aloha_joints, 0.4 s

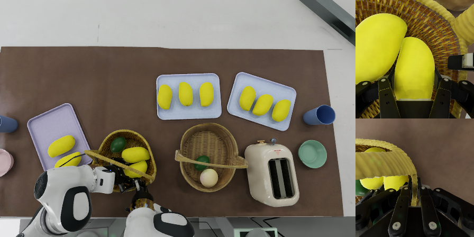R joints 45 7 16 -126 -23 146 146, 313 116 74, 31 13 -94, -87 -36 -33, 11. L joints -44 -17 16 -157 -49 146 68, 355 161 39, -1 -55 -83, -80 -50 33, 63. Camera 454 -4 851, 16 -2 -99, 0 -100 2
[-0.765, -0.302, 0.274, -2.742, -0.847, 2.542, 1.194, 0.71, 0.780, 0.115, 0.279, -2.199, -0.408, 2.542, 2.554, 0.13]

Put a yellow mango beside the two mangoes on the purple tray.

[-0.647, -0.460, 0.260, -2.783, -0.637, 2.438, 1.074, 0.26, 0.780, 0.115, 0.280, -2.198, -0.408, 2.543, 2.554, 0.00]
